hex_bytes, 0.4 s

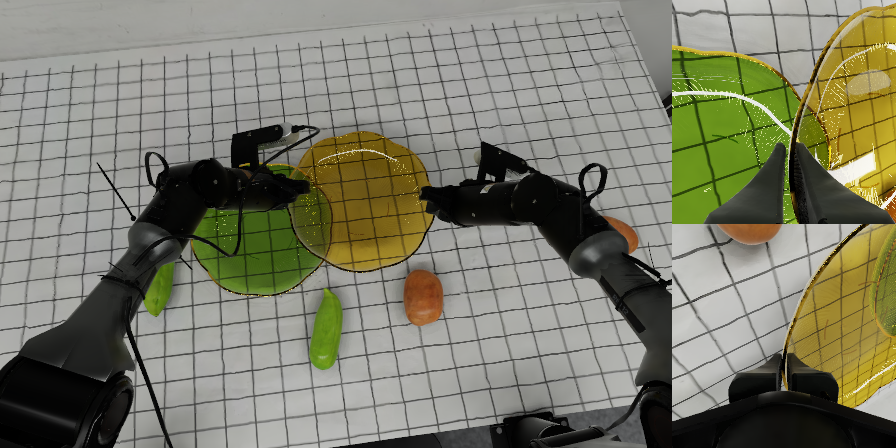R 165 658 257, -38 87 31, -90 -43 11, 4. L -75 662 281, 42 85 31, 90 -42 -6, 5. Camera 751, 0 95 32, 100 0 0

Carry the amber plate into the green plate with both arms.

920A868ED800800800FFF7C456D694800800800FFF
